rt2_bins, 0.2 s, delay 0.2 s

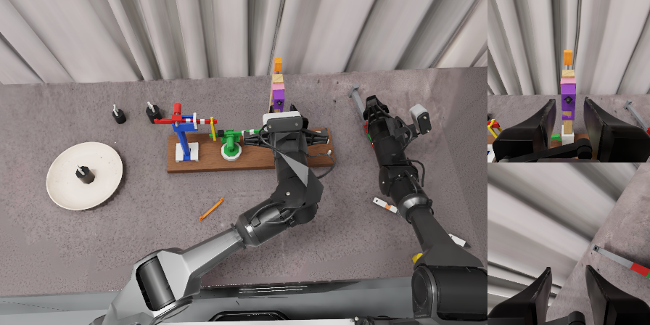R 492 -324 164, 97 -6 -22, -22 -51 -83, 38. L 408 -80 266, 97 1 -26, 1 -100 0, 33. Camera 2 9 852, 45 -1 -89, -3 -100 0

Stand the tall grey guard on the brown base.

0 128 125 126 139 130 122 158 128 128 128 128 128 128 170
